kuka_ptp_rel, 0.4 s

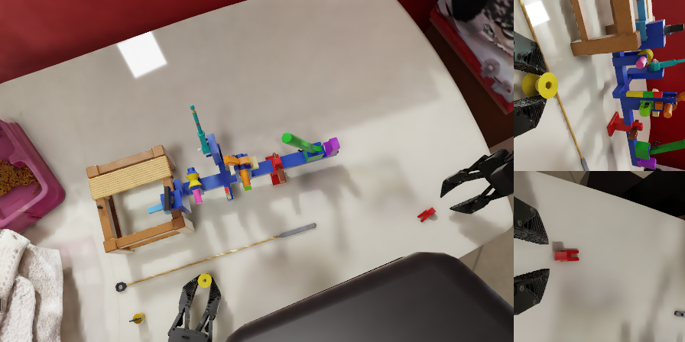R joints 0 -73 45 -62 3 -49 44, 159 -448 55, -14 48 -87, 96 27 -1, 31. L joints -11 46 -109 -70 25 -56 52, 176 152 30, 80 -47 -38, -50 -86 -1, 26. Camera 168 29 942, 23 -8 -97, -33 -94 0

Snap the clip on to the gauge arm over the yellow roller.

R: GRIP(31.4)
L: PTP_REL {A1 -0.67, A2 1.73, A3 -0.31, A4 -3.34, A5 -0.89, A6 1.49, A7 0.86}
L: GRIP(0.0)
